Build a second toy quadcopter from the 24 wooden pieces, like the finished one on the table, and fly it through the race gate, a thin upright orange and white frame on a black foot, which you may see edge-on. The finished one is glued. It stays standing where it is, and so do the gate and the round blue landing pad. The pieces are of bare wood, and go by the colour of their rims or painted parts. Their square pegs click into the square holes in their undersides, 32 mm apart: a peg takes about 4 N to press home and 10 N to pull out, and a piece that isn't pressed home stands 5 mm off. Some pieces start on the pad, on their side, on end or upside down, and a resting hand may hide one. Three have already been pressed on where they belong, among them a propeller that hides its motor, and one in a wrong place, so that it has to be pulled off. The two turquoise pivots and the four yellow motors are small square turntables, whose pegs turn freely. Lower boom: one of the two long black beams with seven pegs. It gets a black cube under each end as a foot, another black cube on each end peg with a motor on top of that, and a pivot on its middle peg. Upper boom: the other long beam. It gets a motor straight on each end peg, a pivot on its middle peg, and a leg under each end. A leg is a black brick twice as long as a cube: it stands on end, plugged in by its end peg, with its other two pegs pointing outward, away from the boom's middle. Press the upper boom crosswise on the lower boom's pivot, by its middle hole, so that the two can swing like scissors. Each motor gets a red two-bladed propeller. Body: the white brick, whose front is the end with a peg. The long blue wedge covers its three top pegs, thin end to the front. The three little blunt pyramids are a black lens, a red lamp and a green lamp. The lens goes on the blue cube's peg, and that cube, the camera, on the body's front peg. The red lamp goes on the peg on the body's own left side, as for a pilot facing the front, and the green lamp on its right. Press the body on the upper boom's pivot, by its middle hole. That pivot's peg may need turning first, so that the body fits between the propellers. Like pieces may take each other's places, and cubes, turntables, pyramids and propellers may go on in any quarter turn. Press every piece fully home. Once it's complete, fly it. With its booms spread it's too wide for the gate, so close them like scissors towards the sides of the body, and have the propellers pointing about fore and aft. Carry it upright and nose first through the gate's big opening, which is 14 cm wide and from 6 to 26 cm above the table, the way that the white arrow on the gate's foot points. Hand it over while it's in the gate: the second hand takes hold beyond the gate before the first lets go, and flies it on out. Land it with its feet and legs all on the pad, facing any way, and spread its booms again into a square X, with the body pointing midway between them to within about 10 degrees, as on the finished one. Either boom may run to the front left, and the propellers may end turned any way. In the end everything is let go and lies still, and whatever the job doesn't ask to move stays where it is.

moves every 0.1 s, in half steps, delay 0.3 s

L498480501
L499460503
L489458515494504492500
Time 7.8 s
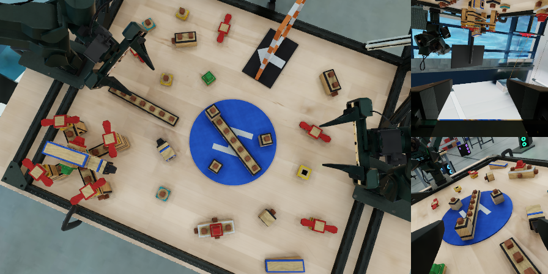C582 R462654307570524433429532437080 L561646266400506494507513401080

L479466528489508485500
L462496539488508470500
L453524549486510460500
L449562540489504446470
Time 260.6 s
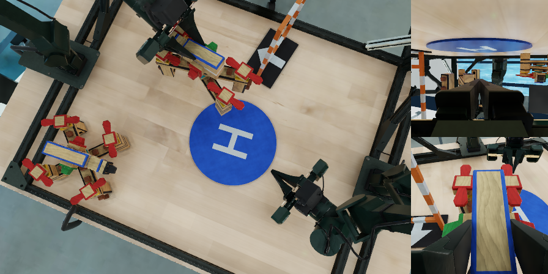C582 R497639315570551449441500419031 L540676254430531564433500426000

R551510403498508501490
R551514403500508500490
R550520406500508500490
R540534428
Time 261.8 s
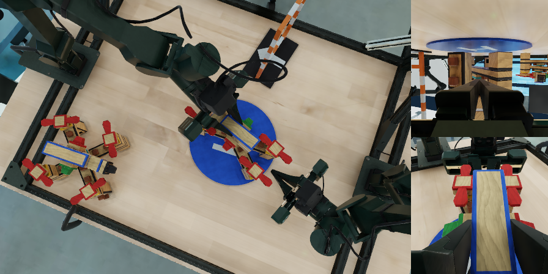C582 R517653277563551442432499426031 L540676254430531564433500426000

hold
R500512500 L492504507
R501520502 L484504513
R500520500 L476506521
R500518500 L471510525
R500510500 L467510531
R500504500 L465510530
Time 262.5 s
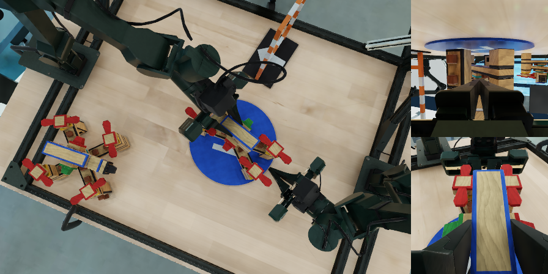C582 R517656277563551442432499426031 L538677256430531564433500426000

L468510528
L473508524
L484504513501500502540
L495502504500500500540
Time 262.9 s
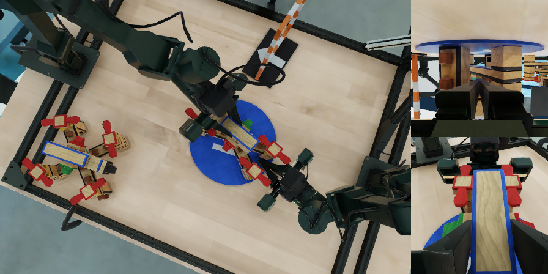C582 R517657277563551442432499426031 L532679261430531564433500426000

L499500498500500500540
L499500498500500500540
L497500499500500500538
L498500501500500500524
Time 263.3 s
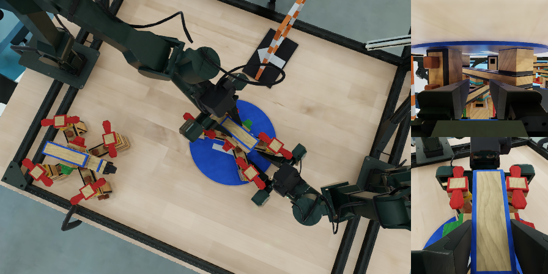C582 R517657277563551442432499426031 L529680264430531564433500426036

L500498500500500500509
L500500500
hold
hold
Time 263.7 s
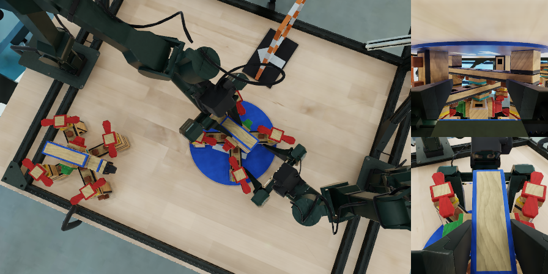C582 R517657277563551442433499426031 L529680263430531564433500426079

hold
hold
hold
hold
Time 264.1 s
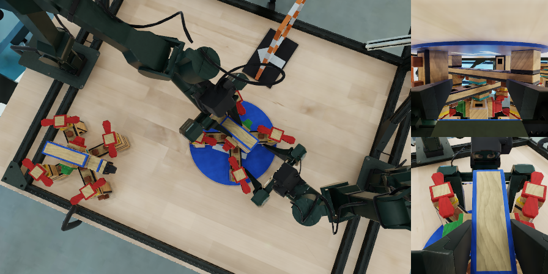C582 R517657277563551442433499426031 L529680264430531564433500426080

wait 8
R500500500500500500519 L509498490
R500502500500500500519 L517496478497500499500
R491486510500500500514 L534488462
R479478522 L545480456
R452454537501498502500 L539468463498496496500
R432438545501494502500 L527458472497494493500
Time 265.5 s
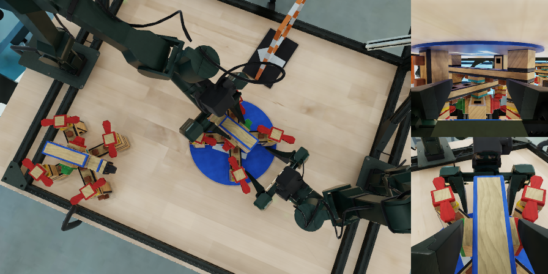C582 R517656277564550441432500426047 L531679260429532563433500426080

R412438549501490502500 L517452484496492491500
R402448546502486504500 L513448488494490492500
R396466547501484502500 L517446499492492490500
R396476547501482502500 L520446502492490490500
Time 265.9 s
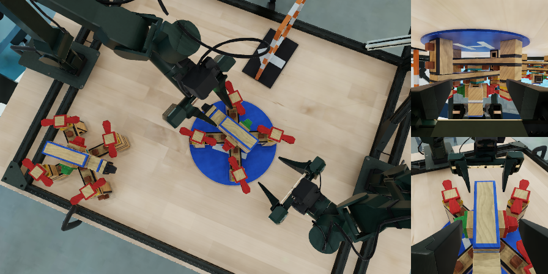C582 R507644284565549443434500425048 L538672254429536561435501424080

R397492549501480502500 L531450513491490489500
R401500549500482500500 L536454520490490487500
R406516551500480500500 L538460530488488487500
R411526552498480501500 L539466536488486487500
